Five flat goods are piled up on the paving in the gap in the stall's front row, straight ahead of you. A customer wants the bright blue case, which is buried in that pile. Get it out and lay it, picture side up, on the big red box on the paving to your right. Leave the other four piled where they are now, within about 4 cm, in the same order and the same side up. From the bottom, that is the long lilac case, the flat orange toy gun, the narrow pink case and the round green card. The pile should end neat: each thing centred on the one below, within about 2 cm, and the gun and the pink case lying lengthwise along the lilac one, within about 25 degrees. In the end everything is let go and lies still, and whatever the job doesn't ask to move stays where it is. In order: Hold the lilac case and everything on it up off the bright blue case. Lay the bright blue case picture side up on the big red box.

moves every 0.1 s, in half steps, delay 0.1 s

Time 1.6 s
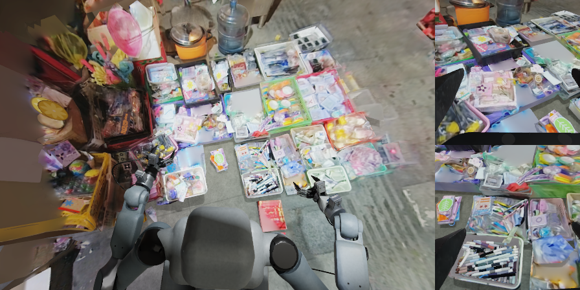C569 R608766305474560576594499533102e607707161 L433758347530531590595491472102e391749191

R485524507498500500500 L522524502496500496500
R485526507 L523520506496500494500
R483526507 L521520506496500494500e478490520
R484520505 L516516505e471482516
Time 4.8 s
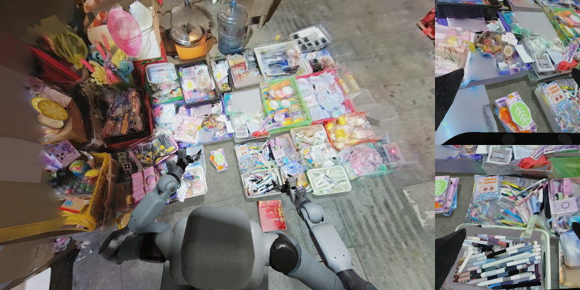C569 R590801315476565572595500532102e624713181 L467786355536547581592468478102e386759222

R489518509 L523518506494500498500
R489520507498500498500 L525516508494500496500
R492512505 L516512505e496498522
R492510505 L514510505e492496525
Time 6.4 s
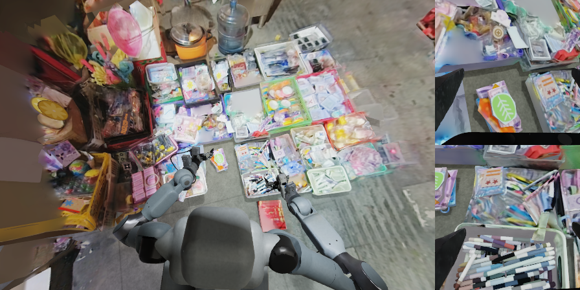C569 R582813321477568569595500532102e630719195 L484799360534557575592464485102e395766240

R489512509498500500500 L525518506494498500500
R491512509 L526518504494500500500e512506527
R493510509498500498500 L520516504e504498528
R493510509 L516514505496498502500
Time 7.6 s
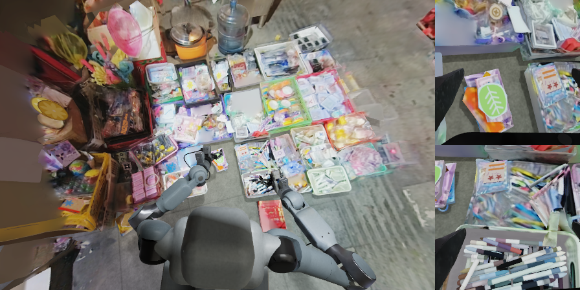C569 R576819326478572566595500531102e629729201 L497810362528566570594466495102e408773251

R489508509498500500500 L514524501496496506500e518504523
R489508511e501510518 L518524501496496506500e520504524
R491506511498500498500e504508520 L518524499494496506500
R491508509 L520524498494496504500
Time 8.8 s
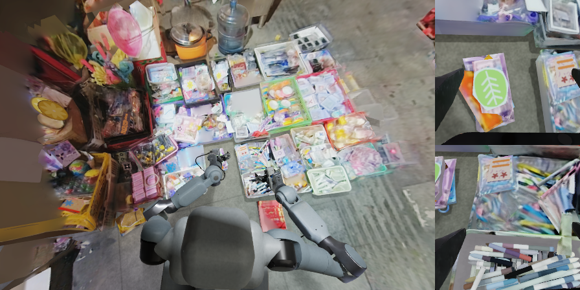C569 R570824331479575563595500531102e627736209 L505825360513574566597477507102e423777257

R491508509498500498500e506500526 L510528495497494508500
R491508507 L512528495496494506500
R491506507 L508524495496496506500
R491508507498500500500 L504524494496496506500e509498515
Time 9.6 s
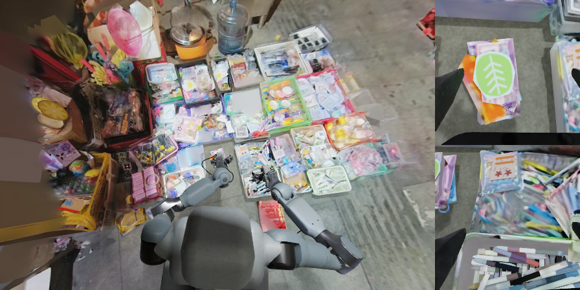C569 R567828334480577561595500531102e627739215 L507835357501577564598487515102e431778260

R486512505 L501530490499494508500
R489510509498500498500 L503530490498496506500
R491510507e504498526 L499526490496496506500e507496513
R491508507e508492527 L497524490496496504500e503496516
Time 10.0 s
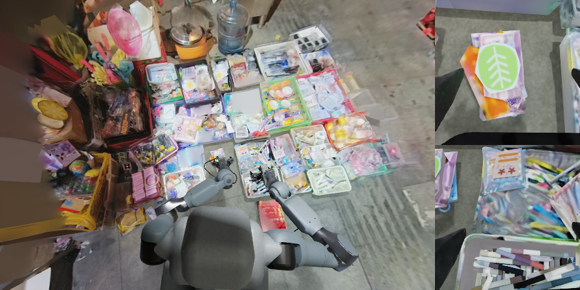C569 R564830335480578560595500531102e626742218 L508841355495578562598491519102e435778260

R492510505498498498500 L498518496500498504500
R490512503 L495518492498496504500
R490510505 L497518490
R492510503e504498520 L499518492498498504500
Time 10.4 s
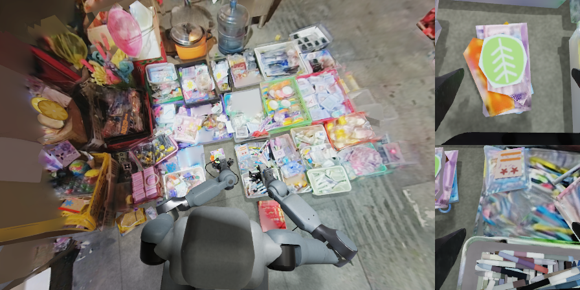C569 R563832335480578559595500532102e626741221 L507844354492578561598494521102e436778262

R492508505e506494524 L497518492
R496506504498500498500 L499514492500498504500e501496512
R496506502 L498512494e499494514
R494506502 L498510498498500502500
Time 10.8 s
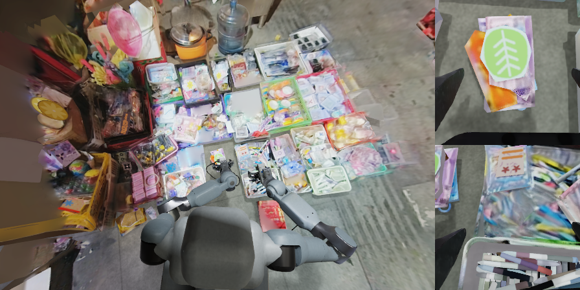C569 R561833336481579558595500532102e627741224 L507846352489578561597496522102e437778262

R494506502e503494516 L496510498498498502500
R494506502e506492520 L496510498
R498504504 L498508498500498502500
R498506502 L498510496
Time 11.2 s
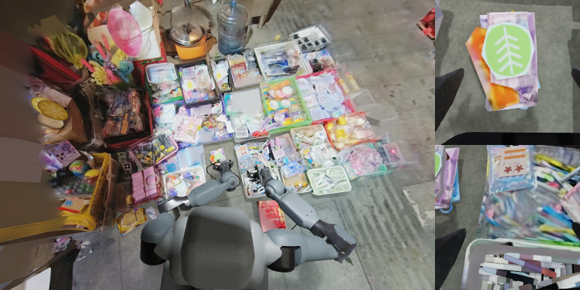C569 R560835336481579558595500532102e627741226 L506848352487579560597497524102e438778264

R496506504 L500510494498498502500e501496514
R494504502 L498512494e501494516
R496504502498500500500e503494518 L498508500500500504500
R494506502e506492522 L496510498
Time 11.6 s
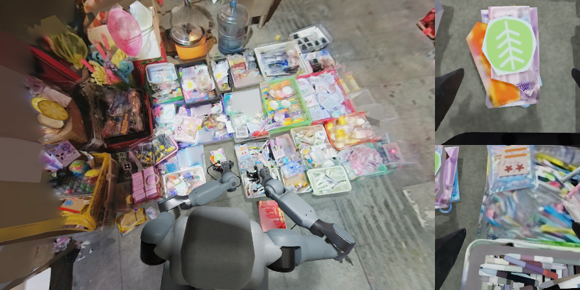C569 R559836336480580557595501532102e626742227 L506850351486579560597499525102e438777265

R498504506 L498508496500498502500
R498504502 L498504498
L500504498
Le499496508
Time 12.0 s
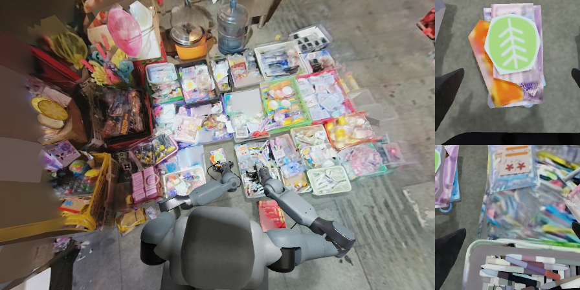C569 R559836337481580557595500532102e627741229 L506851351485579560597500526102e439777265

Le499496508
hold
hold
hold
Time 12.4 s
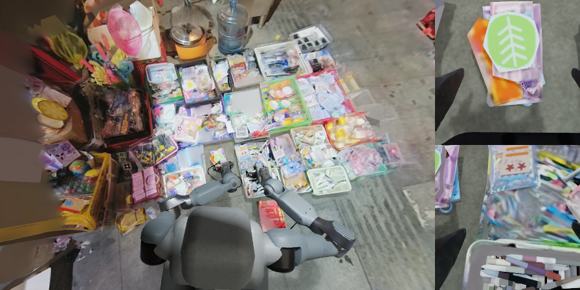C569 R559836337481580557595500532102e627741229 L506851350485579560597499526102e438777265

hold
hold
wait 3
L498520502504500498500
L496540504506500496500
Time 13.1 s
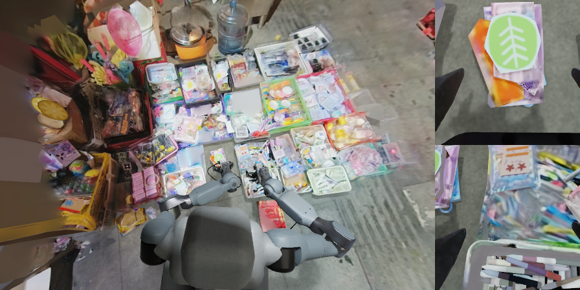C569 R559836337481580557595500532102e627741229 L506853351486578561597497526102e439777265

L490560503504500498500
L492562503504500500500
L494554502
L498534498500500500500
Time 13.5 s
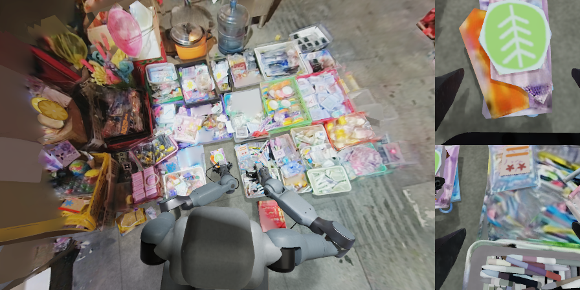C569 R559836337481580557595500532102e627741229 L505863353487576563597496525102e439778264

L498526502
L502526504e507496513
L500526502e507494517
L502518506
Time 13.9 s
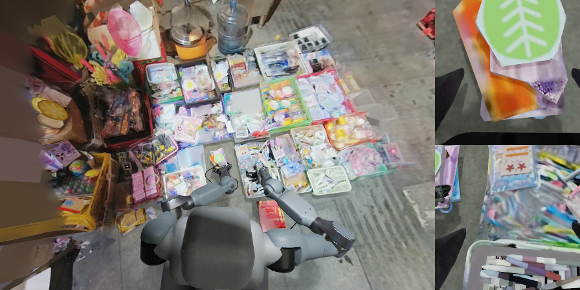C569 R559836337481580557595500532102e627741229 L504869353486576563597496526102e441777265

L504516504
L504512502
L502512502
L504512502
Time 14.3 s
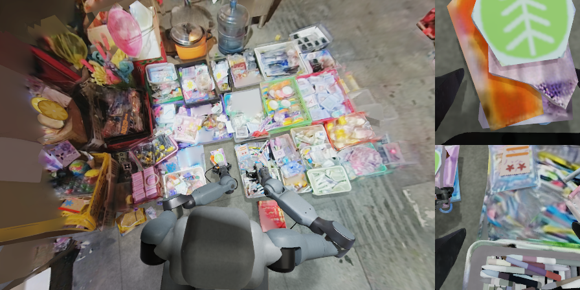C569 R559836337481580557595500532102e627741229 L505871354486576563597496526102e442777267

L502514502e503494516
L502510502e501492518
L502500506
hold
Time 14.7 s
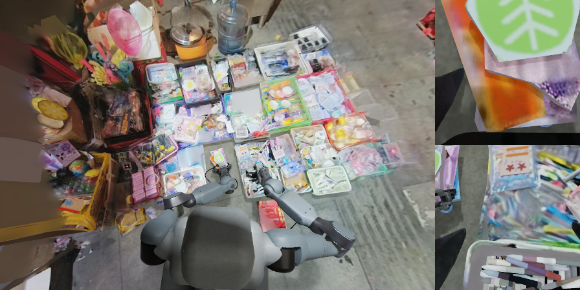C569 R559836337481580557595500532102e627741229 L505873354487576563597496526102e443776269

hold
hold
L502500500500500498460
L502500500500500498460
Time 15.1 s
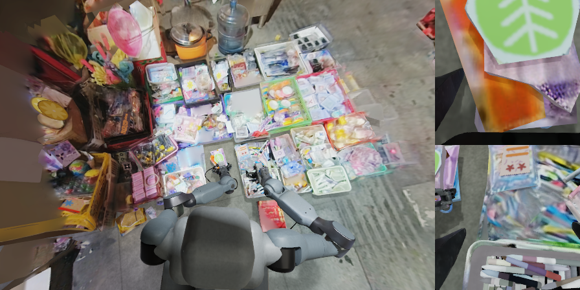C569 R559836337481580557595500532102e627741229 L505873354487576563597495526091e443776269

L500500500500500500460
L500500500500500500460
L498500498500500500460
L500500500500500500460
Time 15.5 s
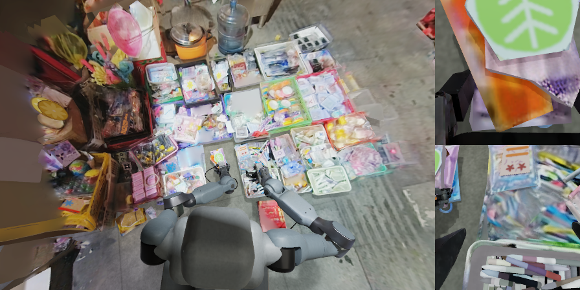C569 R559836337481580557595500532102e627741229 L505873354487576563597495526075e443776269

L500492500
L500484500
L504480502
L506480502
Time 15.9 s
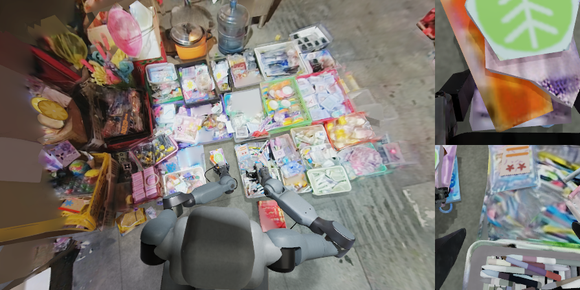C569 R559836337481580557595500532102e627741229 L504871354486577563597496526075e442776269

L506486502
L504492504
L504496504
L504496504
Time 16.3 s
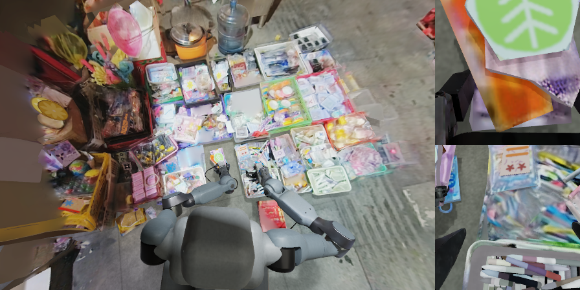C569 R559836337481580557595500532102e627741229 L505870354487577563597496526075e441776269

L502496504
L502496504
L502498502
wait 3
L503500490
L506500477
L510502469
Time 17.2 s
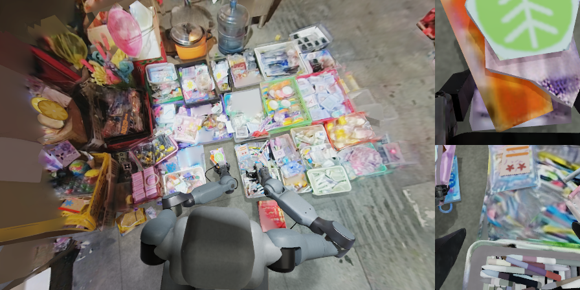C569 R559836337481580557595500532102e627741230 L505869353487576563596495526075e441776268

L509504465
Re507488513 L509502467
Re507486515 L510502469
R500500502 L510502469e498500498
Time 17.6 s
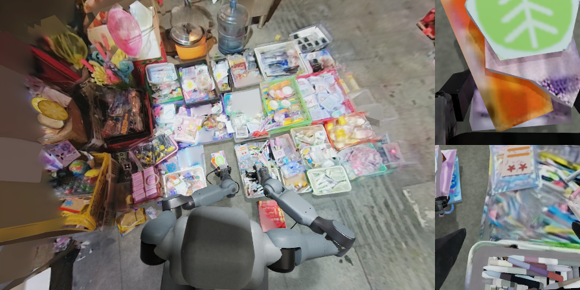C569 R559836337480580557595500532102e627741231 L507870347487576563596495526075e441777266

R494502504 L509502467e498500500
R491504507498500498500 L510500469
R491502507 L508500469
R487502507 L507502467
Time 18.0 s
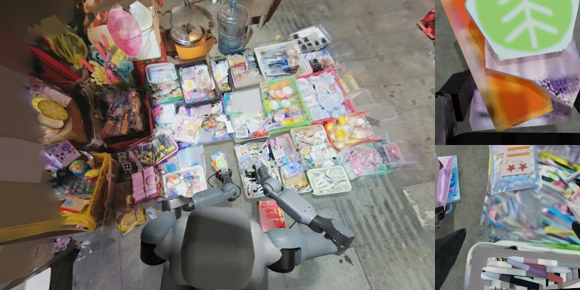C569 R557836338481580557595499532102e626741232 L509869341487576563596495526075e440777265

R488504505e502494522 L508502469
R485504507e500496528 L508502469
R483504511498498498500 L507502467
R477506512 L509502465
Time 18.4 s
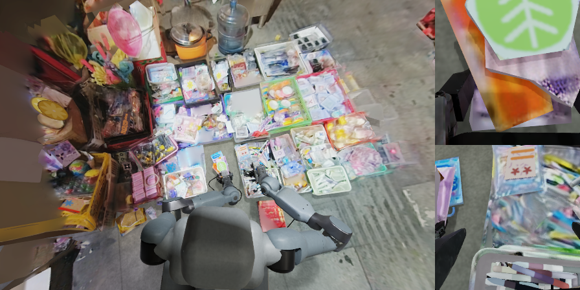C569 R554837340481581556595499533102e625743236 L510869336487576563596495526075e440778263

R477506514 L509502467
R479508512496500500500 L509502467500502500490
R479508512e493502535 L509502465
R485502511e501492532 L506502475
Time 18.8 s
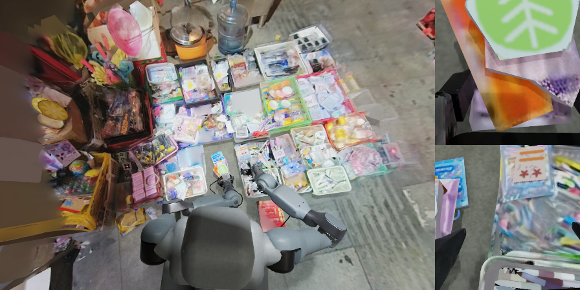C569 R550839342481582554595500533102e623746239 L511869330487576563597495525075e440779261

R485504511500498498500 L504502478500504500490
R479508512 L504500476
R475510512496498498500 L505502467
R477510512e489500537 L505502467498504500490
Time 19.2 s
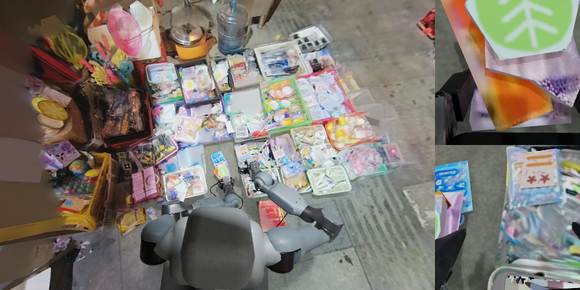C569 R546840345481583553594500534102e621747244 L512869326488576564597495524075e439779259

R477506516e491496541 L506502469
R477508514498498498500 L504502472500504500490
R475510512 L506502469
R487506509 L502502478
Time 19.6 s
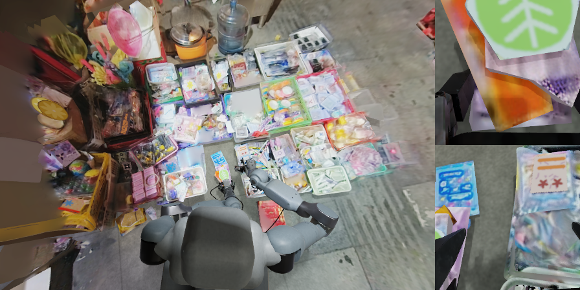C569 R540841348481583552594500534102e618748250 L513869321490576564598495521075e438780257

R488506505e497488532 L502502480500502500490
R483510507498500498500e493488541 L502500478500504500490
R477510512498498496500 L504502470
R477510512 L504502470500504502490e498506472
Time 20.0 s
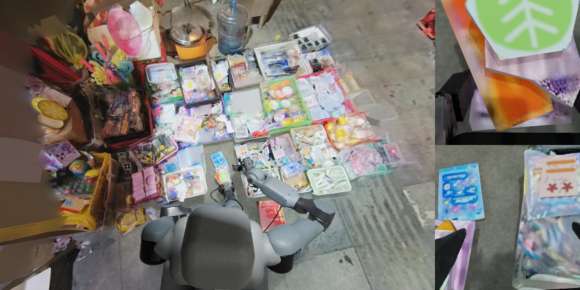C569 R536843349482584551594499535102e615749256 L514869317491576564598495520075e437780255

R479512510496500498500 L504502472e498508470
R479512510e487492539 L505504467498502500490
R479510512498498498500e487488543 L506500471
R491506511 L504500480
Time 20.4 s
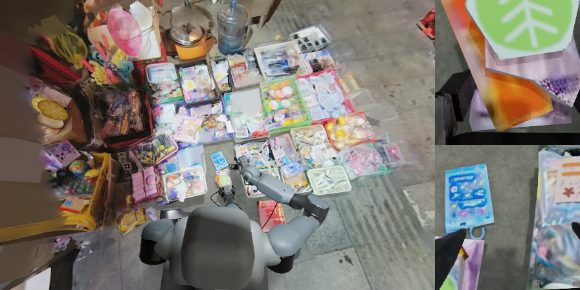C569 R531845351482585549594500535102e612750261 L514869312492576564598496518075e437781251

R491508507 L503502482500502500490
R484512505498500498500 L501502484500504500490
R478514506e483490539 L500502478e494504476
R481514508496500498500e485484543 L502502478e496504472
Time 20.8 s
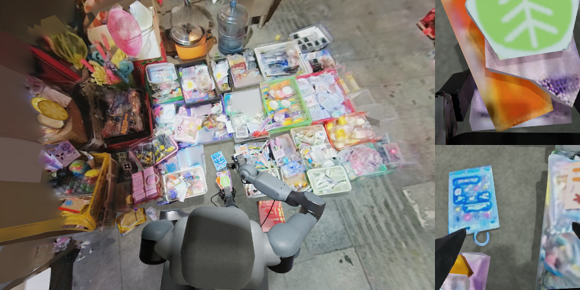C569 R526847352481586548594501535102e608751265 L514869310493576565599496516075e436781250

R485512511 L502504476
R483512511498498496500 L504500480500502498490
R483514507 L505500482
R493508507 L501502486
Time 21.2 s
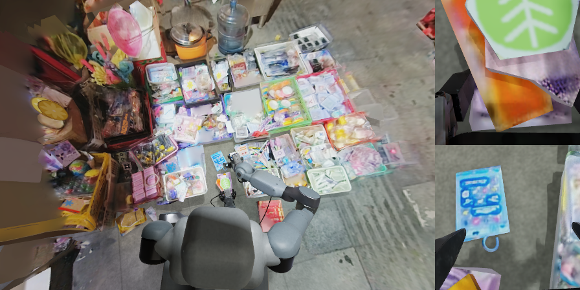C569 R521849354482587546593500537102e605751271 L515870306494576564599495516075e435782246

R492510505e491482533 L501502490498502500490
R487514507498500498500e485480539 L501500490e498502480
R483514509 L501500490e500504478
R485514509498500496500 L501502486
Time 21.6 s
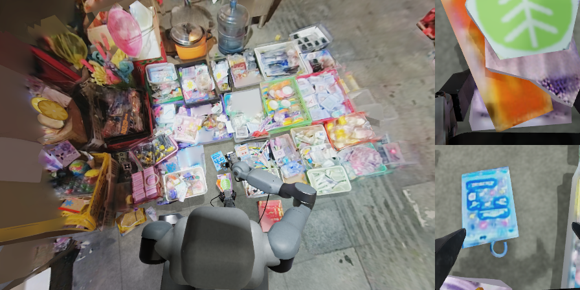C569 R517852355482587545593500537102e601750275 L515870305494577564599495515075e435782245

R487516507 L503500490500502500490
R487512507498498496500 L503500490
R491514507e482484531 L501500490
R493508507e489478533 L501502490
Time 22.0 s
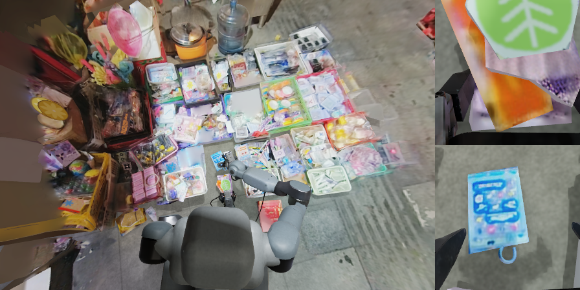C569 R512855356482588543593501537102e596751278 L515870304495577564599495514075e435782243

R499506508 L500502494
R498510506500500498500 L500502494e503502484
R496510504 L500500496e503502482
R496508504498500498500 L502502494
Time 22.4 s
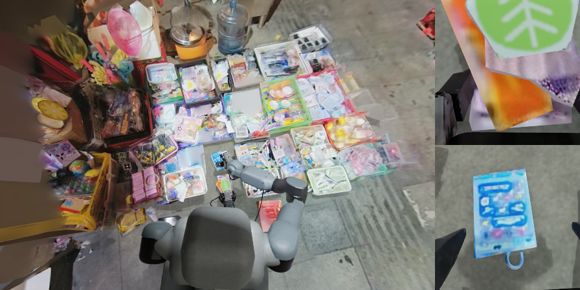C569 R510856357482589543592500538102e594750282 L515870303495577564599495514075e435782242

R498510504e488484525
R498508504e488482527
R503504508
R502504506
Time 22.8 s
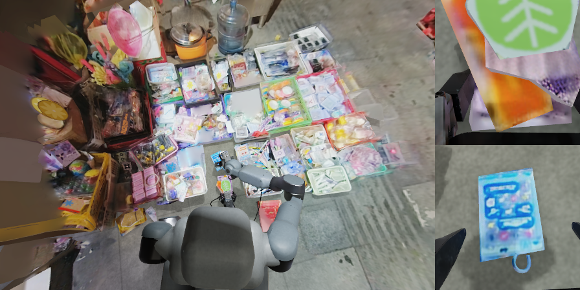C569 R507857357482589542592501538102e591749285 L515870303495577564599495514075e435782241

R504506506500500496500
R504506506
R502504506
R504504506e492482521
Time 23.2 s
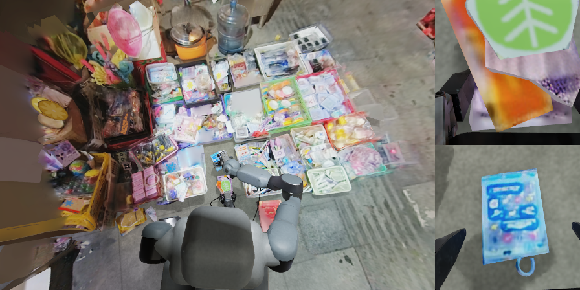C569 R506858357482589542592500539102e589749286 L515870303495577564599495514075e435783241

R504506504e492480523 Le501502488
R505504508500500496500 Le501502486
R502506506 L498502496
R505504508
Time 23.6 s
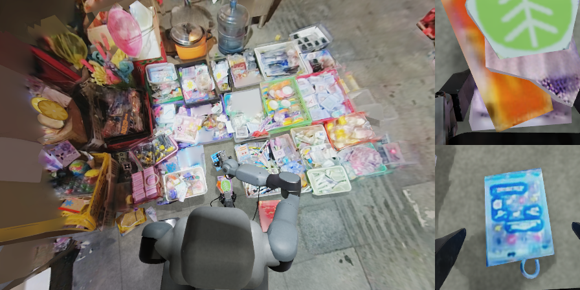C569 R504859358483590541592500539102e587748288 L515870303495577564599495514075e435783239

R508504505
R510504503
R510502503
R510502501
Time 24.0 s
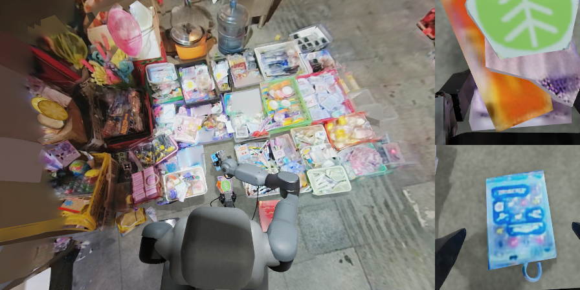C569 R504859358483590541592500538102e586748289 L515870303495577564599495514075e435783239

R510502501
R510502501
R508500505
R506498504
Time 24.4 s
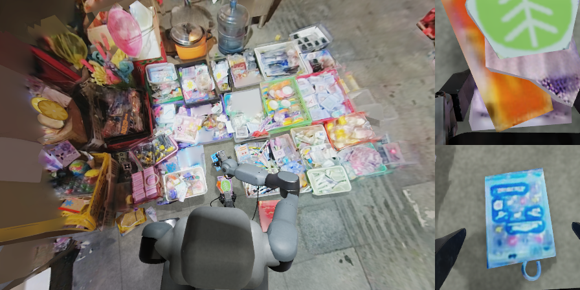C569 R504860358483590541592500538102e586748289 L515870303495577564599495514075e435783239

R504500502
hold
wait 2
R498510506
R497520510498498500500
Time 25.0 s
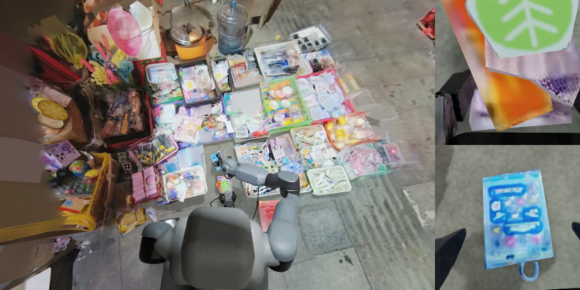C569 R505860359484590541592499538102e585748289 L515870303495577564599495514075e435783239

R495522508
R496524506
R496528506
R494532504500498500500
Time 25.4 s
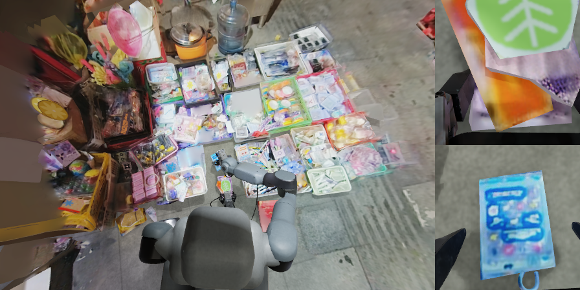C569 R504865361483590540592500539102e582749290 L515870303495577564599495514075e435783239

R496532504
R496532504
R496520502
R498520500
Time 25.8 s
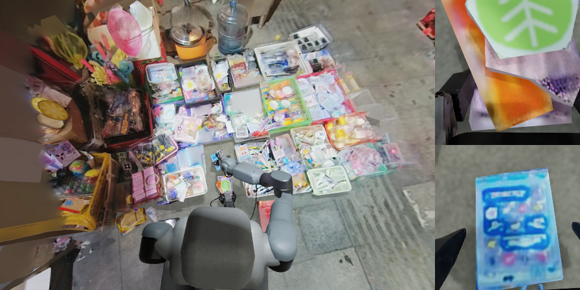C569 R504870362483590540592500540102e578751290 L515870303495577564599495514075e435783239

R498526498
R498534494
R498530496
R498524496
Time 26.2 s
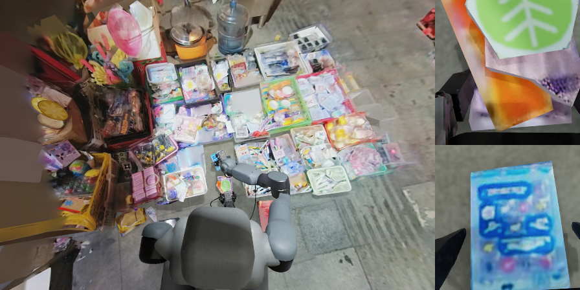C569 R503875362483590540592500540102e575753289 L515870303495577564599495514075e435783239

R498522498
R498514496500498500460
R498506496500498500460 Le503500490
R498502496500498500460 Le503500490
